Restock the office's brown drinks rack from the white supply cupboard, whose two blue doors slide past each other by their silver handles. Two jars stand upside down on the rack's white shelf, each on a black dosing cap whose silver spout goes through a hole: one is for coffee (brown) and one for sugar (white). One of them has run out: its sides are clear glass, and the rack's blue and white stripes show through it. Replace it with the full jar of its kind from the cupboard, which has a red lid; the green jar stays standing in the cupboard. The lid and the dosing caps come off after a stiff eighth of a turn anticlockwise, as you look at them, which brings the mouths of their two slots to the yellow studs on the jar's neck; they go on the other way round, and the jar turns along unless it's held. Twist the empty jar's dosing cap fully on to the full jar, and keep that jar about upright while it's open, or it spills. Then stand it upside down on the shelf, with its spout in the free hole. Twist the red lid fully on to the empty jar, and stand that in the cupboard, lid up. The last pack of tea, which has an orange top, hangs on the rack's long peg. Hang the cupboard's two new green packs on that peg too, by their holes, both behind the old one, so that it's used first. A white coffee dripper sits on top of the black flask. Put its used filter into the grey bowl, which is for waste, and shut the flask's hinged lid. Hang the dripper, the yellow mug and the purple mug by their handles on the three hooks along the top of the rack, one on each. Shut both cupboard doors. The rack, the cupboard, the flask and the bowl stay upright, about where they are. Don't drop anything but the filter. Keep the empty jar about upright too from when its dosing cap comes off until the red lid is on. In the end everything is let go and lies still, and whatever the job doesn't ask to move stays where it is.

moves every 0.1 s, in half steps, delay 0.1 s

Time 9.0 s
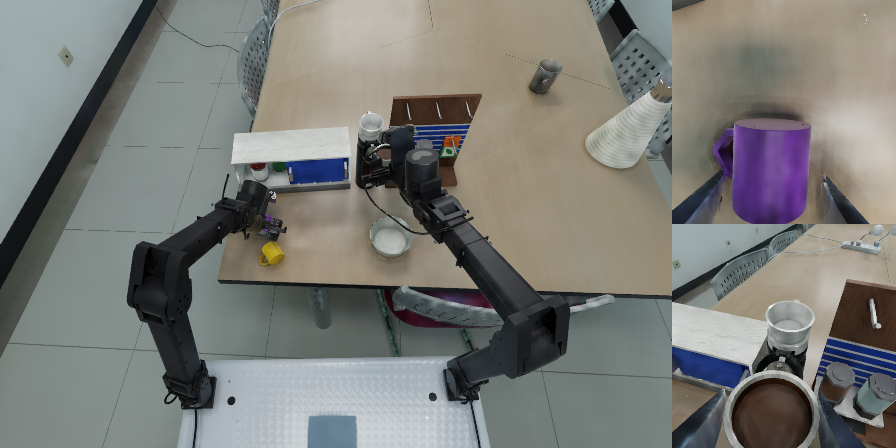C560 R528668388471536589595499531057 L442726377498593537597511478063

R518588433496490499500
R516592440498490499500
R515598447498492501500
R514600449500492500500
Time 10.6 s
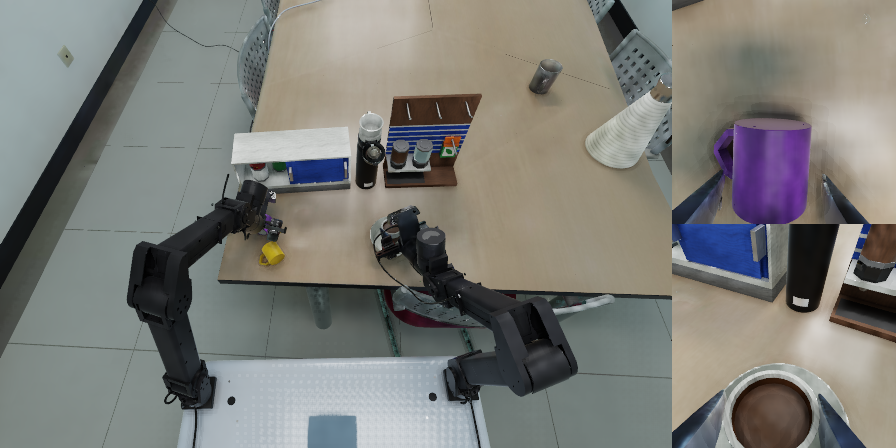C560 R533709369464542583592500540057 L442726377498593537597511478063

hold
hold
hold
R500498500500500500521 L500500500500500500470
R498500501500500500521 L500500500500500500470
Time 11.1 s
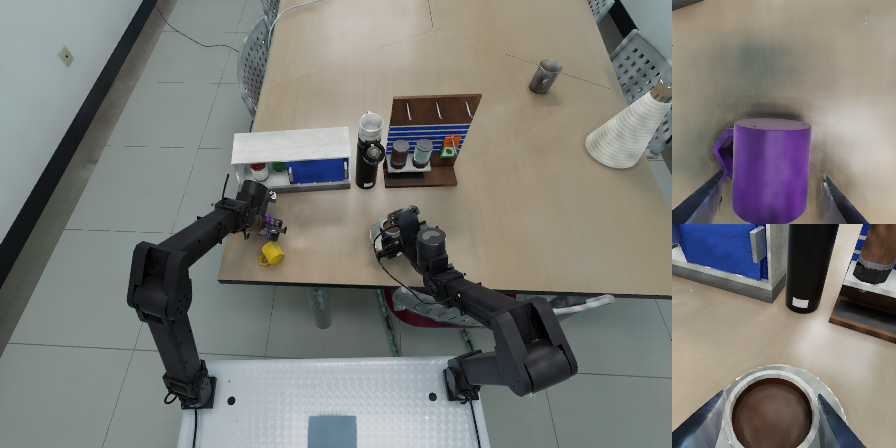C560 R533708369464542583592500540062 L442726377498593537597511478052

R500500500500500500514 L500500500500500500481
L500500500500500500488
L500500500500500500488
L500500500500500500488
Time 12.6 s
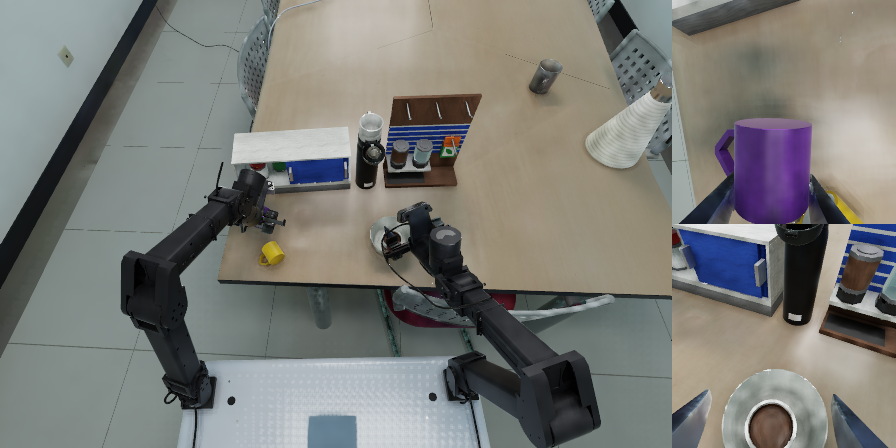C560 R537696363464540584592500540076 L446712375498593538597510480046

L622500500500464500490
L622508500498456499490
L616506501500452500490
L616506501500452500490
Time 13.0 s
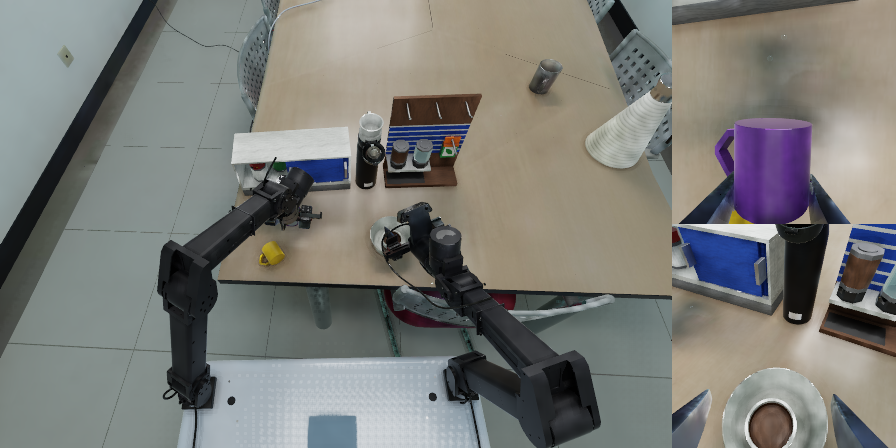C560 R537696363464541584592500540076 L472713377491593536600509501046

L591520499499462502490
L565534496499468502490
L524546498499480504490
L502552499501488504490
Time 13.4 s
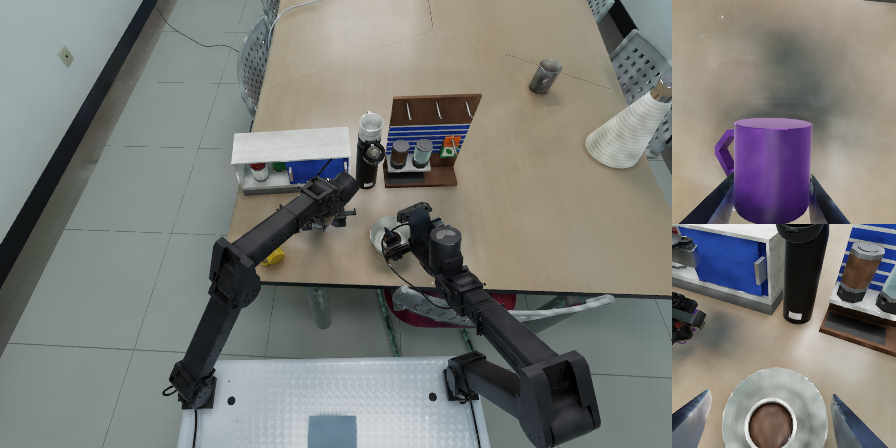C560 R537696363464541584592500540076 L487720376485593533598510518046

L495536503503494503490
L496518507
L495502505
L495496503
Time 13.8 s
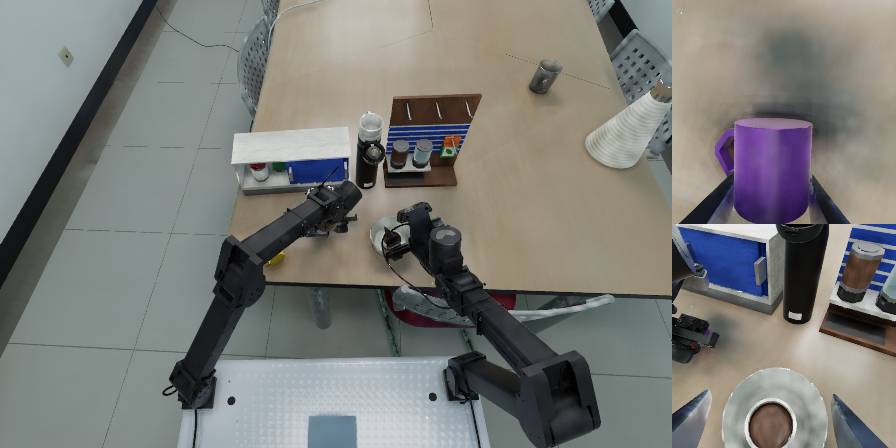C560 R537696363464541584592500540076 L487726376484593532598510520046

L494496502
L494496502
L494494502
L494494502
L494496502
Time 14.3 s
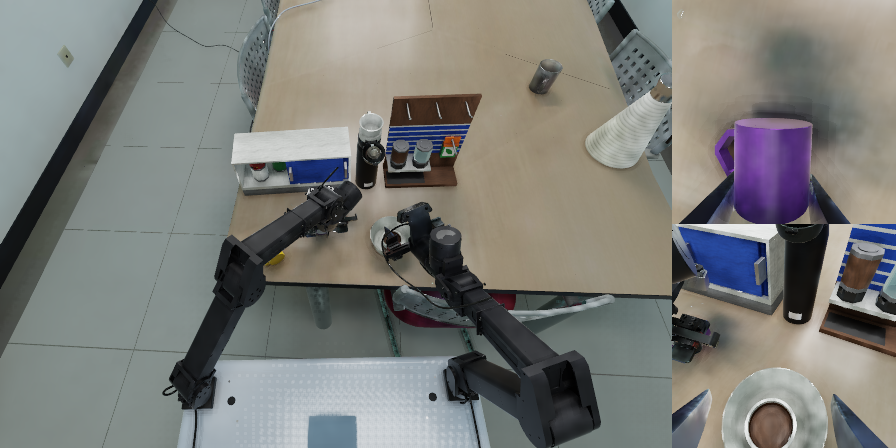C560 R537696363464541584592500540076 L487726377483593533597510520046

L496496501
L498496501
L498498501
hold
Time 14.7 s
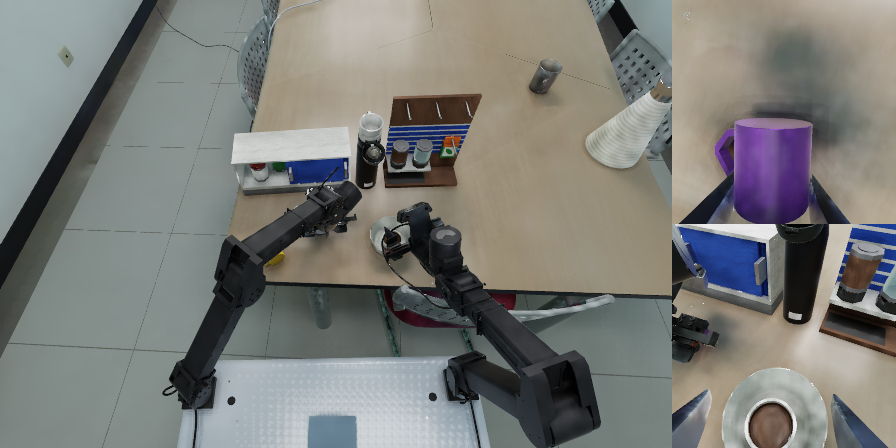C560 R537696363464541584592500540076 L486726376482593533597511521046

hold
R500500500500500500489 L500498500501500498519
R500500500500500500489 L500498500501500498519
R500500500500500500492 L502498501501500498514
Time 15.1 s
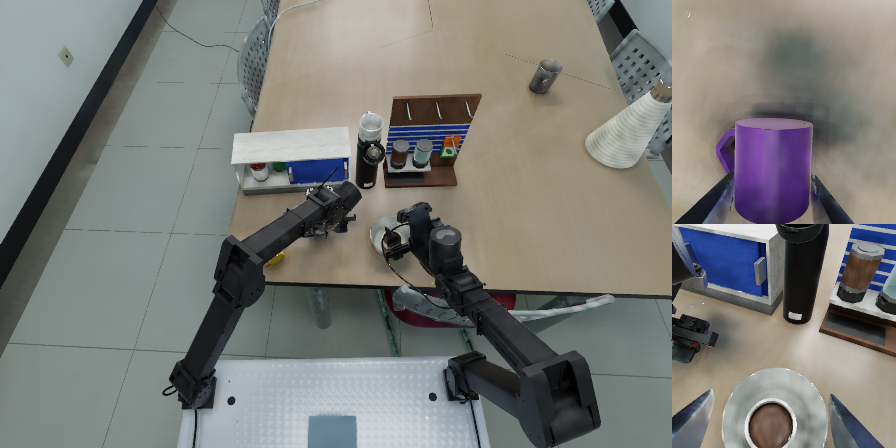C560 R537696363464541584592500540067 L486726376482593533597511521062

hold
hold
hold
hold
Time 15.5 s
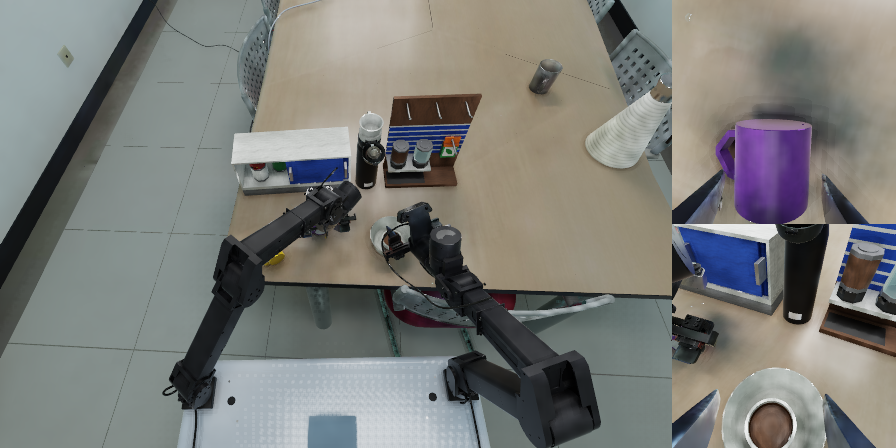C560 R537696363464541584592500540065 L486726377483593534597510521063

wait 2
L502482493
L505464488
L509434477
L510416468
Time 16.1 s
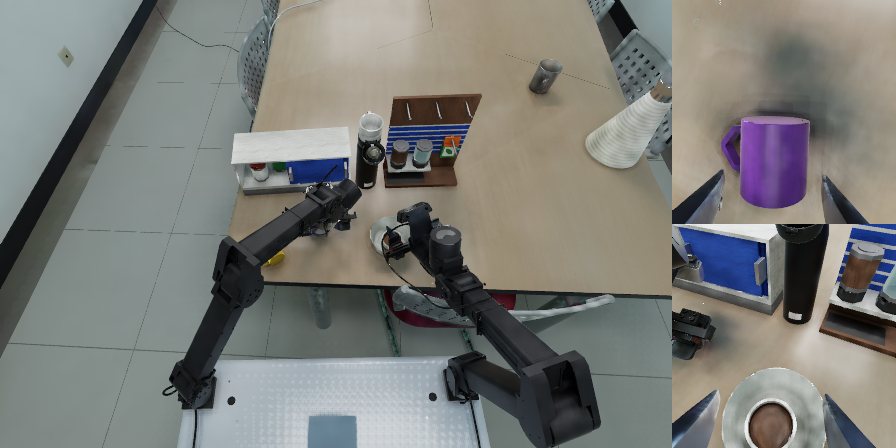C560 R537696363464541584592500540065 L487720376484593534597509521063

L488412445505504503500
L463418427509504504500
L448418420515504502500
L447420423521504501500
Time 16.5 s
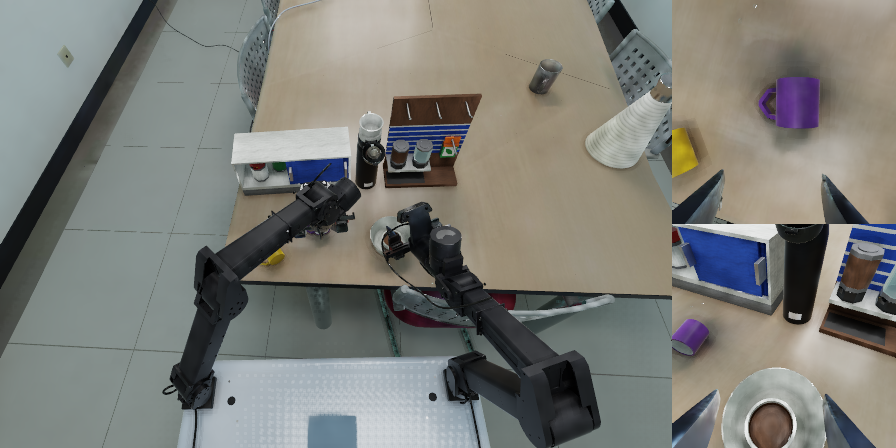C560 R537696363464541584592500540065 L482703363484591539598509519063

L445424421523506500500
L445424421523506500500
L444428426523506500500
L443432430521504503500
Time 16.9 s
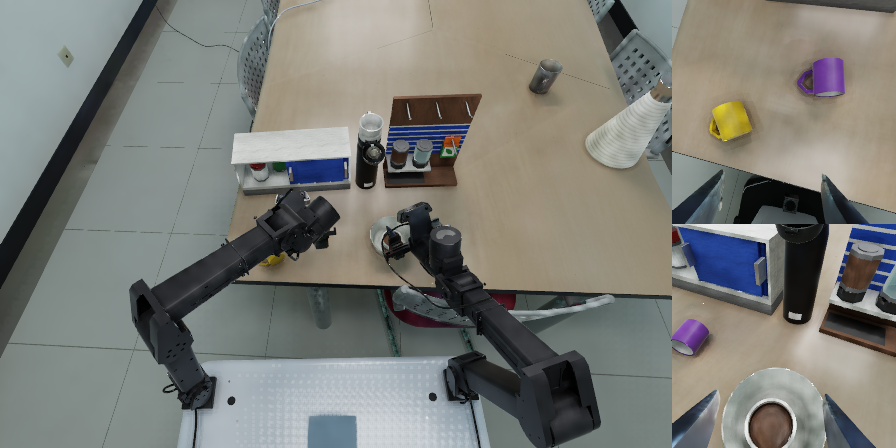C560 R537696363464541584592500540065 L471687347488585552599505515063

R474504496491498498500 L439456456524506504500
R451506494483494496500 L432478478528506503500
R415512489467490494500 L429512520534510504500
R395520486458488490500 L427530554540512502500
